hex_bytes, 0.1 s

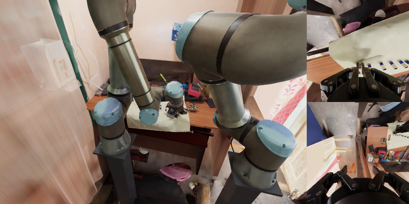R 562 168 693, 11 89 45, -97 -1 26, 88. L 151 573 729, 19 84 51, -88 -9 47, 12. Camera 600, 0 56 83, 100 1 0

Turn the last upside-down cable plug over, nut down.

8008008008008008000008077FA8057FF7A47C3FF0
